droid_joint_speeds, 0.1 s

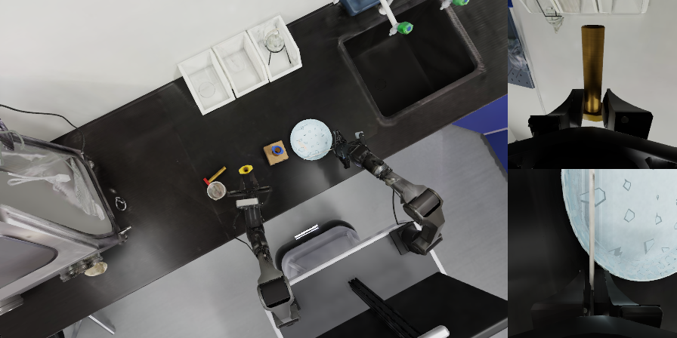R joints 14 128 -90 -6 41 114, 483 -202 23, 31 -3 -95, 94 -11 31, 2. L joints -7 120 -60 14 -63 -9, 547 195 210, 94 -33 12, 33 94 0, 20. Camera 461 208 1237, 8 -4 -100, -45 -89 0

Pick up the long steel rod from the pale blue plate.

[-0.01, -0.11, -0.09, 0.03, 0.18, -0.05, 1.00, 0.00, 0.00, 0.00, 0.00, 0.00, 0.00, 1.00]
